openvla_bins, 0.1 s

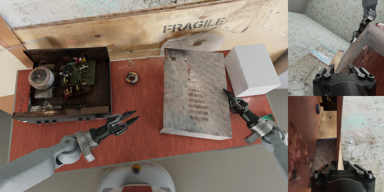R 372 -20 874, -63 -74 23, 6 -34 -94, 18. L -34 78 773, 88 -45 13, 27 71 65, 36. Camera 936, 4 -34 -94

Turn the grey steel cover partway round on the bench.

134 138 125 128 128 128 58 129 127 129 130 125 130 87
